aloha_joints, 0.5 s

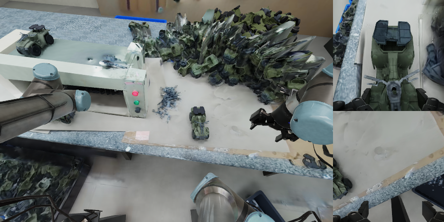R joints 44 -117 125 -98 -90 169, 300 -425 241, 0 0 -100, -58 -81 0, 88. L joints 85 -72 114 -132 -70 -269, 536 489 71, 3 34 -94, 99 -10 -1, 76. Camera 89 -30 753, 54 -5 -84, -5 -100 3
[1.490, -1.261, 1.998, -2.310, -1.220, -4.689, 0.87, 0.766, -2.048, 2.179, -1.703, -1.570, 2.957, 1.00]

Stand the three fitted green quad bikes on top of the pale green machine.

[1.504, -1.314, 1.985, -2.269, -1.238, -4.600, 0.41, 0.766, -2.048, 2.179, -1.703, -1.570, 2.957, 1.00]
